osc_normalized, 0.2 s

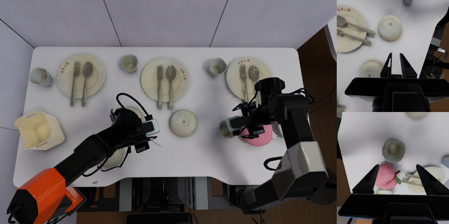R 285 -275 118, -1 21 -98, 96 27 5, 93. L 243 33 112, 18 -62 -76, -95 -32 3, 22. Camera 152 -2 850, 23 -2 -97, 1 -100 2

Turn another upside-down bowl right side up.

[0.044, 0.161, -0.028, 0.019, 0.027, 0.034, -0.99, -0.005, -0.017, -0.040, 0.032, 0.009, 0.026, 0.53]
